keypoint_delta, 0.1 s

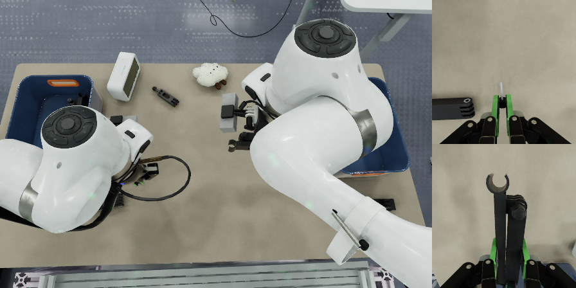R 146 575 209, 1 100 -1, 4 1 100, 33. L -180 666 132, -1 100 0, 98 1 19, 12. Camera 717, 3 94 33, 100 -3 0

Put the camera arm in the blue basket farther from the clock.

R554475519495500534504499467 L532526512487500498512501500
